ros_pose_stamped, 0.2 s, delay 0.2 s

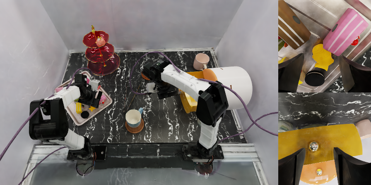R 301 -175 158, 19 -40 -90, 98 12 16, 54. L 285 316 23, 32 -10 -94, -31 -95 0, 67. Camera -125 9 848, 51 2 -86, 0 -100 -2
right_pose: {position: {x: 0.3015, y: -0.1747, z: 0.1582}, orientation: {x: 0.658, y: 0.718, z: -0.084, w: 0.210}}
right_gripper: {position: 0.0540}
left_pose: {position: {x: 0.2855, y: 0.3156, z: 0.0231}, orientation: {x: 0.974, y: -0.153, z: 0.167, w: 0.025}}
left_gripper: {position: 0.0668}

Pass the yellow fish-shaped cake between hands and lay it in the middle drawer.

right_pose: {position: {x: 0.2931, y: -0.1523, z: 0.1671}, orientation: {x: 0.679, y: 0.728, z: -0.017, w: 0.095}}
right_gripper: {position: 0.0869}
left_pose: {position: {x: 0.2815, y: 0.3145, z: 0.0154}, orientation: {x: 0.974, y: -0.152, z: 0.167, w: 0.029}}
left_gripper: {position: 0.0268}
